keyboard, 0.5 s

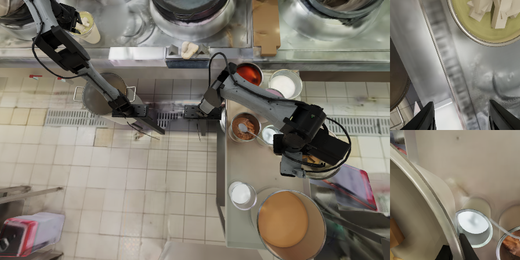R 301 595 34, 29 94 -18, -95 31 9, 6. L -618 635 647, -11 95 29, 30 -25 92, 46. Camera 870, -6 98 19, 100 6 0

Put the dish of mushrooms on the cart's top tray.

R> d11 f88 s36 e3 x6 L> a24 f12 w13 q10 l2 x1
